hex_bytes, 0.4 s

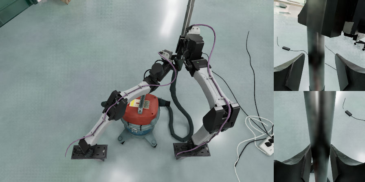R 252 563 672, 0 16 99, 100 6 -1, 34. L 247 626 632, 65 -34 68, 63 -24 -73, 61. Camera 1260, -1 85 53, 100 1 0

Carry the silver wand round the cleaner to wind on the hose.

8028008087FC7FF7EAFFF82A7B47FC7E48017D94CA
